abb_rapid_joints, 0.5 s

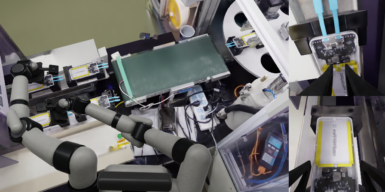R joints -22 -38 -62 -54 -20 33 -53, 316 419 227, -23 68 -69, 94 34 2, 78. L joints -47 53 -33 -57 -21 -5 -80, 501 487 238, 0 0 -100, -99 -16 0, 18. Camera -49 -10 1336, 40 -1 -92, 2 -100 2
T_ROB_R: MoveAbsJ [-21.9,-37.7,-61.8,-53.6,-19.7,33.4,-53.2], vmax, fine, tool0;
T_ROB_R: g_MoveTo 78.4;
T_ROB_L: MoveAbsJ [-47.1,53.0,-32.5,-56.8,-20.9,-5.0,-79.6], vmax, fine, tool0;
T_ROB_L: g_MoveTo 18.5;

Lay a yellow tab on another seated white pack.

T_ROB_R: MoveAbsJ [-24.5,-36.3,-62.0,-58.1,-18.5,37.0,-54.8], vmax, fine, tool0;
T_ROB_R: g_MoveTo 79.1;
T_ROB_L: MoveAbsJ [-47.1,53.0,-32.5,-57.0,-20.9,-5.0,-79.6], vmax, fine, tool0;
T_ROB_L: g_MoveTo 19.8;
